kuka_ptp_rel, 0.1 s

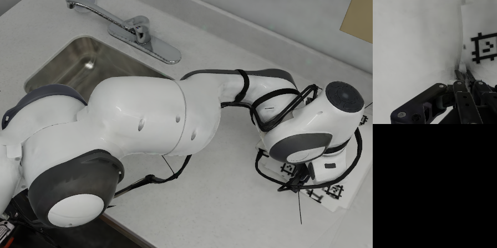R joints -31 45 -11 -76 10 121 55, 576 -462 15, 0 2 -100, 99 -16 0, 9. Camera 65 -455 926, 48 28 -83, 50 -87 0

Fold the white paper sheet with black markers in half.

PTP_REL {A1 -0.06, A2 0.01, A3 0.07, A4 -0.03, A5 -0.08, A6 0.04, A7 0.00}
GRIP(0.0)
